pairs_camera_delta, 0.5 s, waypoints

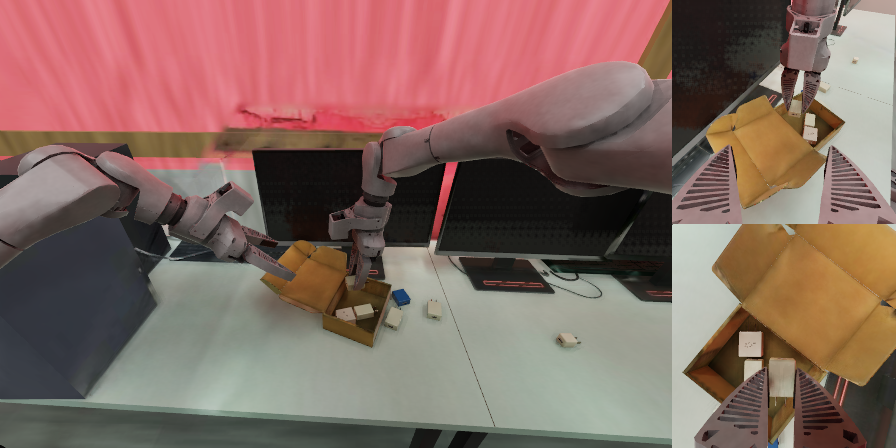R 52 152 731, -14 85 51, -23 -52 82, 34. L -128 81 633, 63 43 65, 46 48 -75, 119. Base. Camera 607, 1 -84 -54

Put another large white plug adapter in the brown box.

R: position x=-4 y=+23 z=+16 rotation rx=+0.2 ry=-0.1 rz=-0.1 grip=-34 | L: position x=-1 y=+0 z=+1 rotation rx=+0.4 ry=-0.3 rz=-0.4 | base forward=+0 left=+0 turn_left=-0.1
